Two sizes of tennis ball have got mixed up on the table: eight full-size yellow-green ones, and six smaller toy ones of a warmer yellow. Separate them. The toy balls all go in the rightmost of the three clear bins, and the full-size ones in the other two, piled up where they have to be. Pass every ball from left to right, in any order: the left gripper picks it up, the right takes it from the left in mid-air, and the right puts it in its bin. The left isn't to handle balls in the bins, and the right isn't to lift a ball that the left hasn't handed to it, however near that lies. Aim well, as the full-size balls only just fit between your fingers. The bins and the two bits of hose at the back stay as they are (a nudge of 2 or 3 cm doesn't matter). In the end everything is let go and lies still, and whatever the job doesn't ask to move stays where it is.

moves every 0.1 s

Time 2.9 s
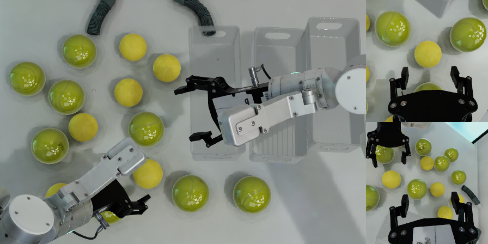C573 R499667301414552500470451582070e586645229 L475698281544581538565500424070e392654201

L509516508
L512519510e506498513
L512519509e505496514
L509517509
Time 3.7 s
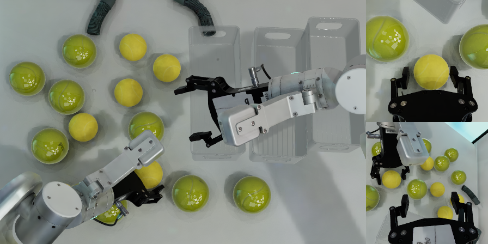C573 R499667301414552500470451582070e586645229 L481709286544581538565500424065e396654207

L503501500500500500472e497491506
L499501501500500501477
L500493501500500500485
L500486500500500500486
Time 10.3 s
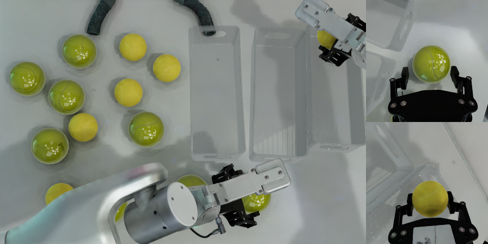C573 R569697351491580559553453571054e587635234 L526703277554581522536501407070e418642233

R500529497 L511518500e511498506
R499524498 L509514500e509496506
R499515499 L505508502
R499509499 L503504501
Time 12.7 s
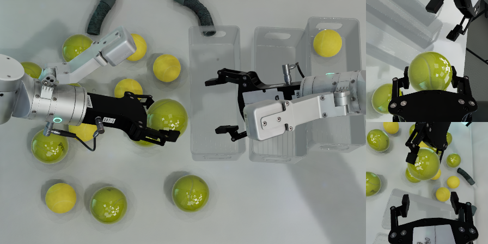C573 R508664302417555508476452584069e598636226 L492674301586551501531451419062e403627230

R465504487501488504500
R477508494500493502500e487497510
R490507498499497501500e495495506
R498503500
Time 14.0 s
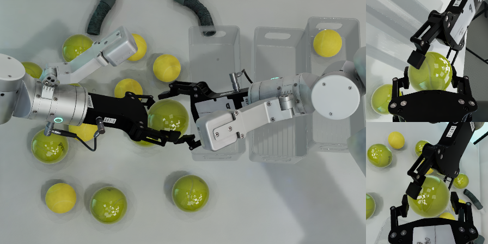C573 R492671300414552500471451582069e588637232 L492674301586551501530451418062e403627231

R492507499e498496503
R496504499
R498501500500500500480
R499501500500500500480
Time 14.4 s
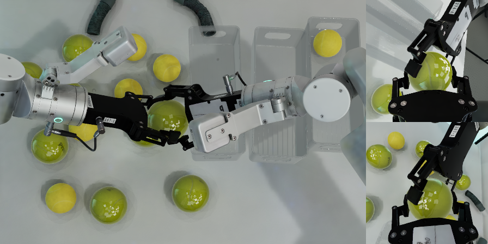C573 R491672300414552500470451582063e588636233 L492674301586552501530451418062e403627231

R499500500500500500485
R499500500500500500486
R500500500500500500487 L500500500500500500514
L500500500500500500509
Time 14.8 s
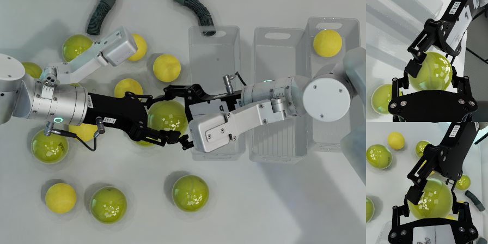C573 R491672300414552500470451582063e588636233 L492674301586552501531451418066e403626230

R506500502 L494496499500500500507
R513499505500501499490e506492500 L487493499
R526500515500508495490e515488496 L477494493505500506500
R537501523500515492490 L473498486510501513500
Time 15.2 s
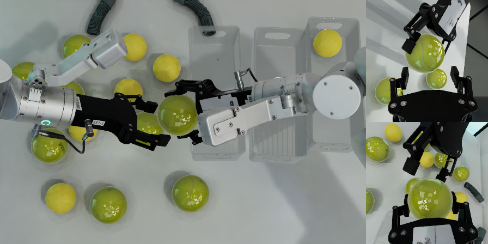C573 R497673304417555506475453584063e591634232 L487672299583556503532456416070e399624227

R542503529500519490490 L487513470513503517500
R545506533500520489490 L503529459514503518500
R546506536501520489490 L513540449513504518500
R547507537501520489490 L514543449512504518500
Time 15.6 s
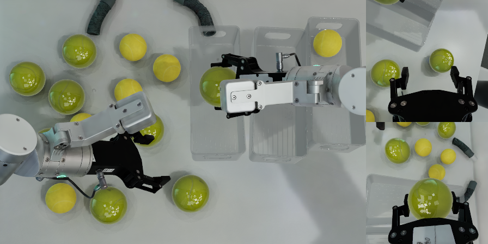C573 R514676318432567528493455589063e596630230 L487683285566574515538484409070e391624220

R546508537500520490490 L517542457510504515500
R547508538500520490490 L519542467509504512500e506522501
R548510539500520490490 L516534480505503508500e509520505
R545511538500520490490 L514523490501501503500
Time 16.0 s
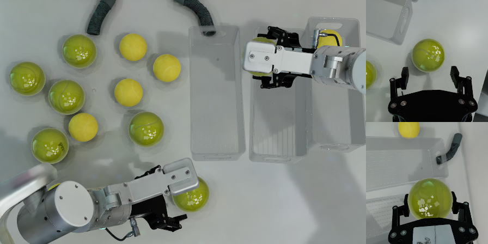C573 R533680334453576545512455588063e595628231 L494696275555581521535500406070e392630220

R538518532499518490490 L506511500
R531522526500515491490 L501506499
R517521515500510495490 L498503500
R508518506499506498490 L498503500
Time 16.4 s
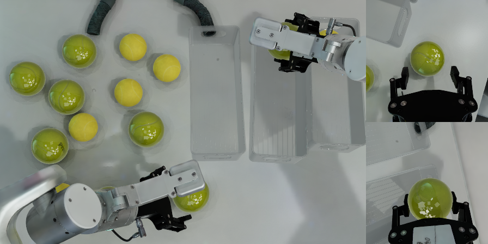C573 R544687343470580552524453585063e590628234 L495698275555581521535500406070e394631221

R502512500 L498502500
R501505499 L498502500
L499502500
hold
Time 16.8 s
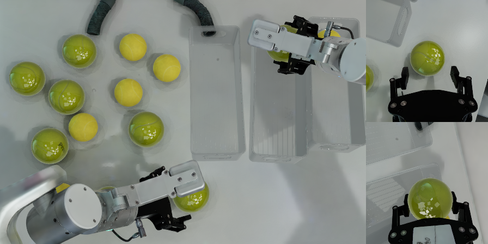C573 R544689343471580552525454585063e590629234 L495698274554581521535500406070e394631221

hold
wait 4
R501509500 L503506502
R501518500 L507512504
R500526499 L512516504
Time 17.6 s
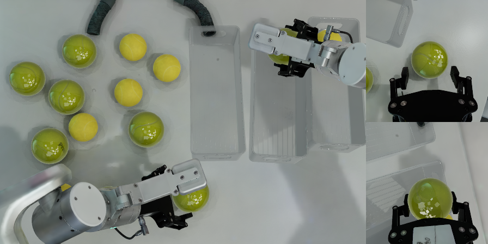C573 R545694343472580553525453585062e589631234 L496702276554582521536501407070e395632222

R498529499 L513518504
R499526499 L512516503
R499522499 L510513502
R499513500 L507507501
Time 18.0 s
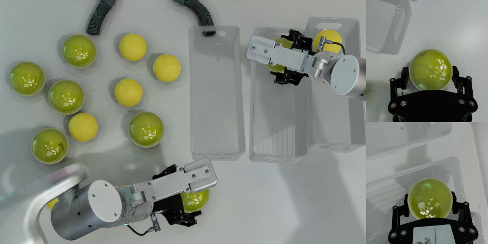C573 R545702343471580552525454585062e587634234 L500707277554582521536500407070e399635224

R498508499 L504504500
R498503500500499500514 L503501500500501500479
R499502500500499500508 L502500500500501500479
R501494497500500500506 L502492500500500499486
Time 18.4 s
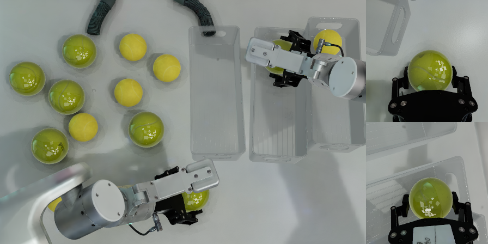C573 R545704343471580552525454585068e587634234 L500708277554582520535500406063e399635224

R502487493 L502485500500500499487
R504470484501495502500 L501466503498500496488
R504455478501491505500 L499450507497499493488
R492452473501485508500 L492445520493497487490
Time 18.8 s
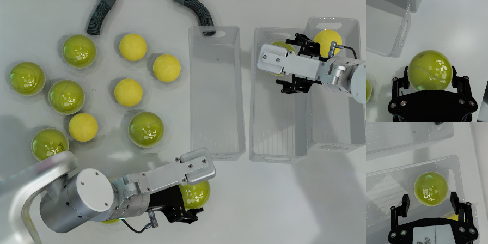C573 R545693335463579549519455587069e596631229 L501696277560579515535491407062e397632224

R477456469502479511500 L487449528488497482490
R465463465501478512500 L479455540487495481490
R462468466501479511500 L478457542487495481490
R456469465501479511500 L482465542488495483490
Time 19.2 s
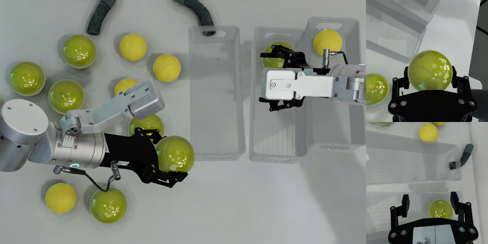C573 R531678320438571534498456590069e602629226 L493679290578562504534463413062e396628224

R456471465501479512500 L488471541489496484490
R455473465501479512500e494508503 L497484531493498489490
R453475465500479511500 L502495524497498494490
R451479468500481511500 L505498511
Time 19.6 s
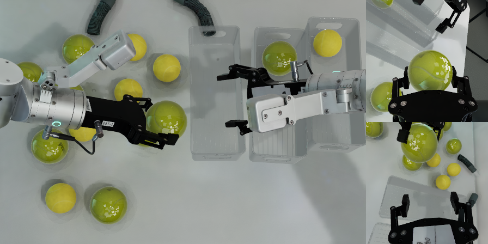C573 R513668306420559513479453586069e600631227 L492674301585552502531451418062e402628229

R454485473501483510500 L503498504
R467496483500488506500 L502498500
R477502492500493503500 L502497499
R489502498500497502500 L502497499
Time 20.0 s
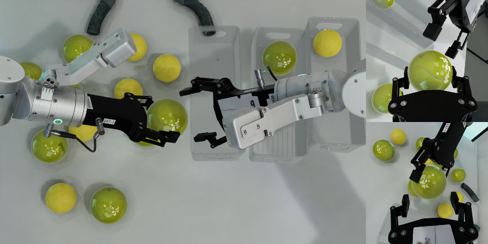C573 R501666300415552501471451582069e594633230 L492674301586552502531451418062e403628230

R496501499 L501498500
hold
hold
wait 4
R494504500
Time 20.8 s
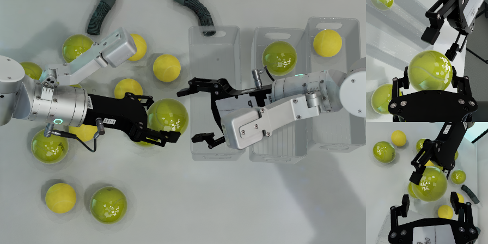C573 R500666300414552500471451582069e593633231 L492674301586551502531451418062e403628230

R488507501
R482511500
R481512501
R484512500
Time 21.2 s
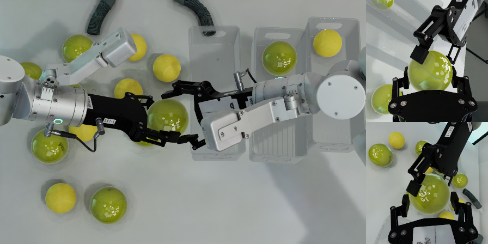C573 R494670300414552500470450582069e590635232 L492674301586551502531451418062e403628230

R487510500
R492506500
R495504500e498495503
R499502501500500499480e500494502
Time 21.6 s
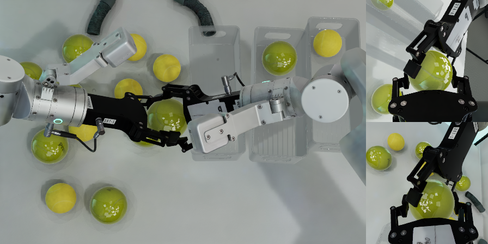C573 R490672300414551500471451582066e588635233 L492674301586551501531451418062e403628230

R501500501500500499480
R501500501500500499485
R501500501500500500486
R501500501500500500487 L500500500500500500514
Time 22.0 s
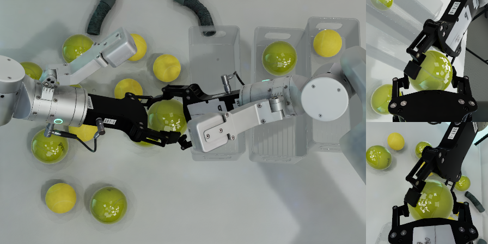C573 R490672300414552500470451582063e588634233 L492674301586551501530451418063e403628230

L500500500500500500509
R508500503500501499490 L494497500500500501507
R513499506 L489493500
R527500514501505493490 L476492500503499505500
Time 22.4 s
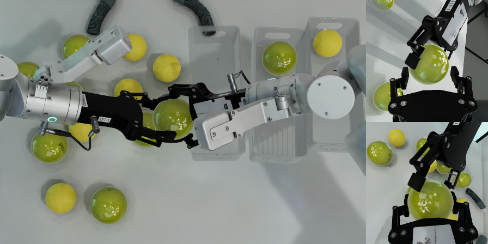C573 R494673302416554501470452583063e589633233 L489672301585552502531452418070e401626229

R537500520502509487490 L466493500506498510500
R546502525503511482490 L466511501510497516500
R549506526503511480490 L472529500513496520500
R551508527503512481490 L479542496513497521500
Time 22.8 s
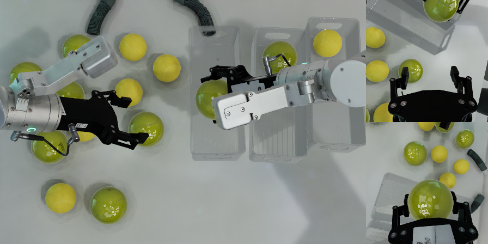C573 R512676312434574515472457586063e593627232 L477678303570570516545476414070e395623224

R552508528503512481490 L481545496512497521500
R552511529503512481490 L490547498509498518500
R552512529503512481490 L498546500507498514500
R543518524502510483490e493487506 L504535500504499508500e507516503
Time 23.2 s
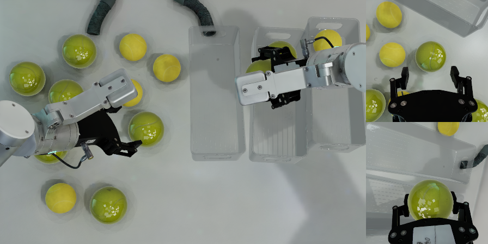C573 R534682323460588527476461589063e594622233 L473694305551580530551499414070e394626222

R534523520502509485490e490492507 L508524498500500504500
R520522512501506490490 L505511499
R507517505500503495490 L502504499
R501510501 L500502499
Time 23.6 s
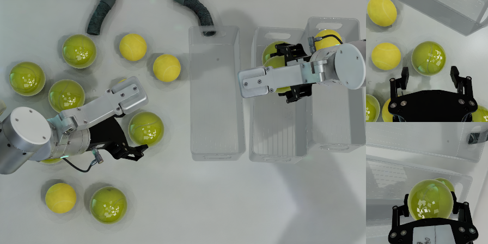C573 R541689327473591531478463590063e591620235 L474698304550582530551500414070e395628223

R499505499 L499502499
L499502499
L500502499
L500502499
hold
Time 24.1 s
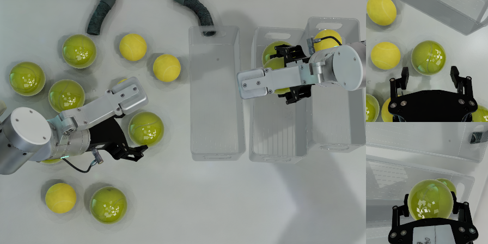C573 R541690327474591531478463590063e590621235 L474698304549582530551500414070e396629224

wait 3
R500509501 L504506502
R500518501 L507512504
R500527500 L511517505
R500530500 L512519505
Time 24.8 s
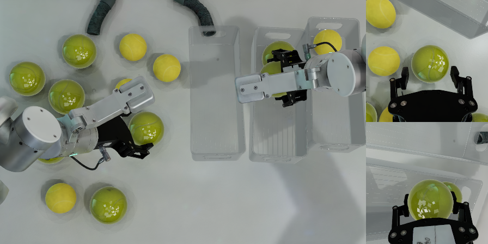C573 R541697328473591531478463590062e589624235 L477703306549582530552501414070e398631225

R500527499 L511517504
R500522499 L508514503
R501514499 L504510502
R505512498 L503506500
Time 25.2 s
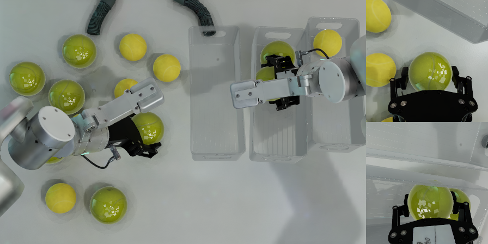C573 R539702328472591532477462590062e587626236 L480707308549582530551500414070e402633227

R506510497499501499514 L502503500500501500480
R506508497499501499508 L501502500501501500480
R508500495499500499506 L500495499500500500486
R511491494 L500488499500500500487
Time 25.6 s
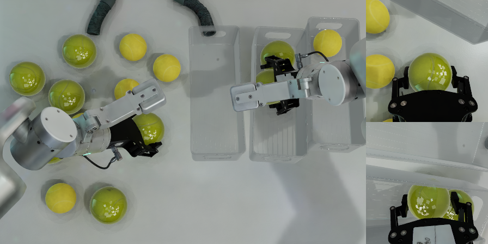C573 R540703327472591531477463590069e589626235 L480707307549582530551501414063e402632227

R511469489499499503500 L500470500498501497487
R506450485499496508500 L501455501497501494488
R488445482500491515500 L504448501494501487490
R471451477499488520500 L507449497490503481490
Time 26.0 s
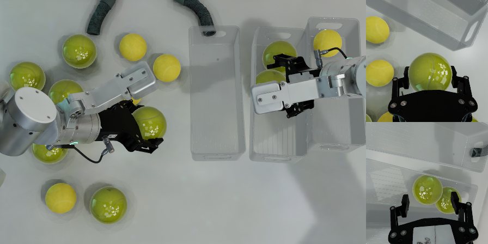C573 R537686319456586525475461589069e597622231 L483691305561577521547486413063e400628227

R460460473498487521500 L507454496488503479490
R456465473498487521500 L508456496487503478490
R452469471498487520500 L513465495488502480490
R451470471498488520500 L517472496490502483490
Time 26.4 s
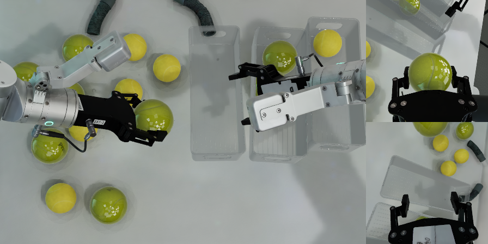C573 R519671308429569512471455585069e599624229 L487676302581558505536458417063e401627228

R451476473498488519500 L518487495494502489490
R451482476498489517500 L516498497497501494490e508511503
R463493485498492512500 L510501498498501497490
R476501493499496507500 L504499499
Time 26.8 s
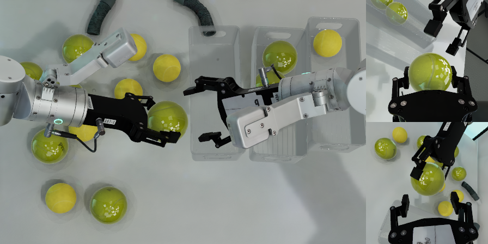C573 R502665300415553501470451582069e596628230 L492674301586551501531451418063e403630230

R489503499499499503500
R496501499
hold
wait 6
R495504500
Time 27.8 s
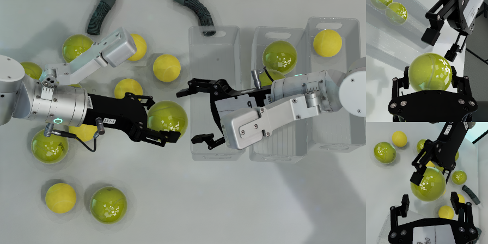C573 R500666300414552500470451582069e594630231 L492674301586551501530451418063e404630230

R489508500
R482511499
R479514498
R482513498
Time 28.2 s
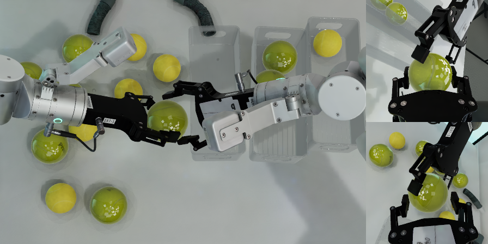C573 R494670300414551500471451582069e591631232 L492674301586551501530451418063e404630230

R486511498
R491507499
R494505499
R497503500500500499479
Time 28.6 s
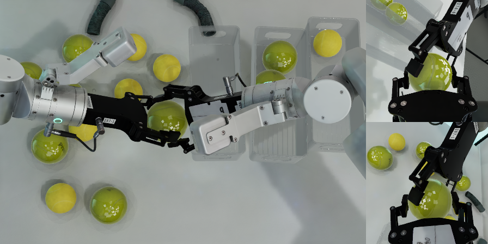C573 R491672299414551500470451582067e589632233 L492674301586551501530451418063e404630230

R499502500500500499479
R499501500500500500485
R500501500500500500486
R500501500500500500487 L500500500500500500514
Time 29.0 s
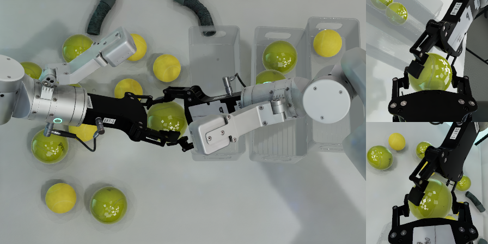C573 R491672299414551500470451582063e589632233 L492674301586551501530451418063e403630230

L500500499500500500509
R507501503500501499490 L495497499500500500507
R514499506499502498490 L489494500
R527500510495509492490 L473491496504500505500
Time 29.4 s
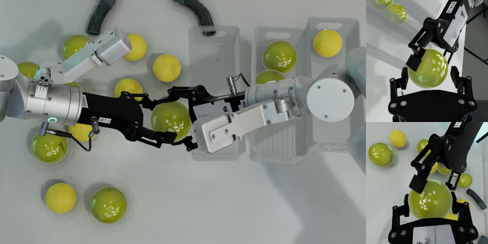C573 R492673300415553500470452583063e589632233 L491672301586551501530451418070e403629229

R534500513491516488490 L461492491507501509500
R537500509489518485490 L456506477509501513500
R539503506488520483490 L459520465511502515500
R541504506488521483490 L461530457511503515500
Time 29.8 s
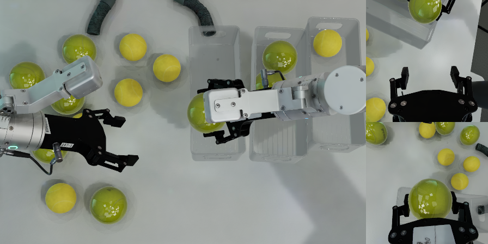C573 R509675305433573512489475596063e596625231 L473675291575565508535471411070e389624217

R542504506488520483490 L462532455510502514500
R543505506488520483490 L463535454509502514500
R543505506488520483490 L465536454509502514500
R543508506488520483490 L475538461508502513500
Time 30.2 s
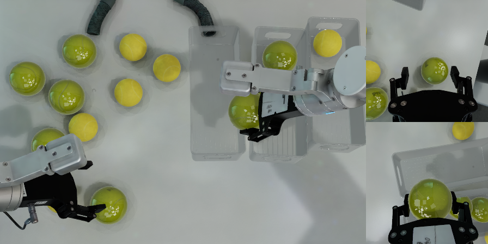C573 R527679307457589513515493599062e597619231 L459687276561577517537492407070e378622200

R542509507488521483490 L483539468507502511500
R536515505489519484490 L496531481504502507500
R531519505490517485490 L502523490501500504500
R518520503493511490490e483491510 L504512497
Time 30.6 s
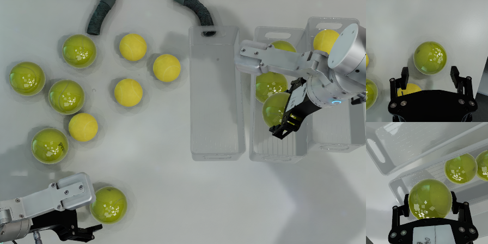C573 R540687309480598506539503592062e592615235 L458697270554581522536501407070e376622195

R507516503496507495490e487493507 L501506496
R504508502499503497490 L499503498
R502501501 L499503498
L499503499
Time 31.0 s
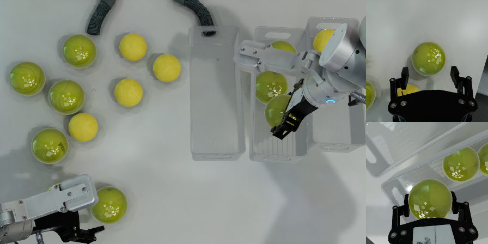C573 R542690309484599505543503590062e589614237 L458698270554581521535501407070e377623195

L498503499
L499503499
L499502499
hold
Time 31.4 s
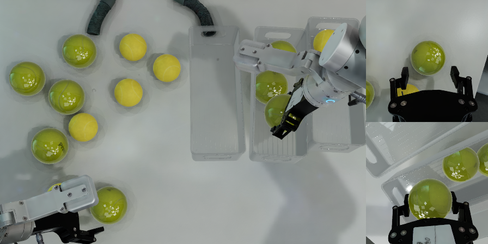C573 R542690309484599505543503590062e589614237 L458698269554582521536501407070e377623195

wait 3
R501509500 L504506502
R502518500 L507511503
R502527500 L512516503
R501530500 L513518504
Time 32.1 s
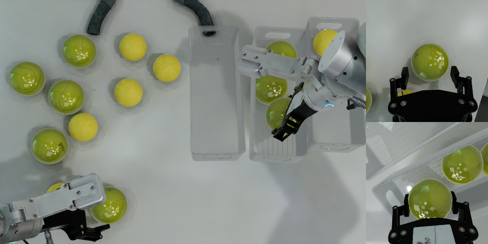C573 R543697310484599505543502590062e589617236 L460703271553582522536501407070e378625198

R499527499 L513516503
R498522498 L511513502
R497513499 L507508501
R497508500 L504505501
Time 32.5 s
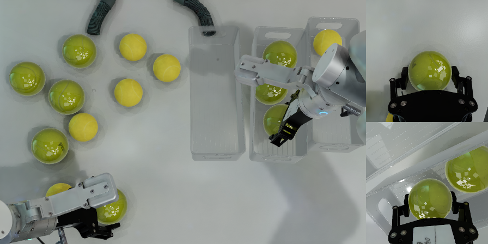C573 R543703309484599505543503590062e588621237 L463707272554582521536501407070e380627201

R498504501499500501514e496497502 L502501501500501499479
R498502500499500501508e497496502 L502500500500501499479
R502493501501500499506 L501492500500500500486
R501486501 L501483500500500500488
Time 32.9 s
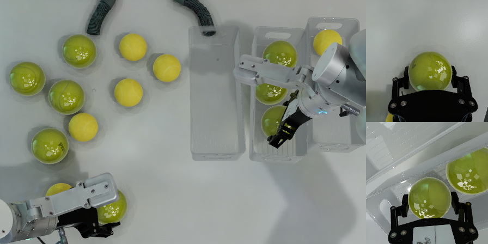C573 R543703309483599504544504590068e588619237 L464707271554582520535500406062e380627202

R502470500503496503500 L506462505497499495488
R503456499504493506500 L509446511494499491488
R495455499509487511500 L520446529492498486490
R484460498513482514500 L530453542489496482490
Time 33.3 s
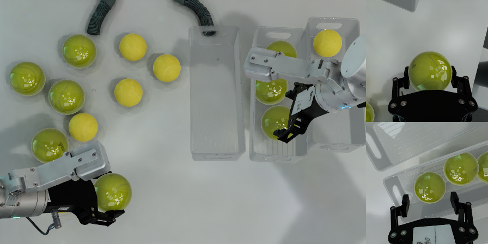C573 R541687308471595509530500595069e596614232 L470690277566574512536483409062e382625206

R476469494513481516500 L538460547487496481490
R471473494512480517500 L539462549487497482490
R467478492512480516500 L540468546489497484490
R466481491512481516500 L540473543490497485490e542512538
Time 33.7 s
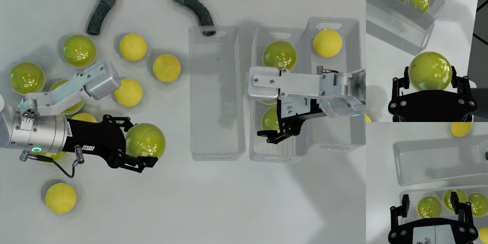C573 R531677306450585514506487599069e603614228 L483678293580560504534460415062e393628221

R464481491512481516500 L531484530493499490490e533511527
R464481492512481516500 L523494519496499494490
R462482492511481516500 L511498508499499497490
R461484492511481516500 L505497502
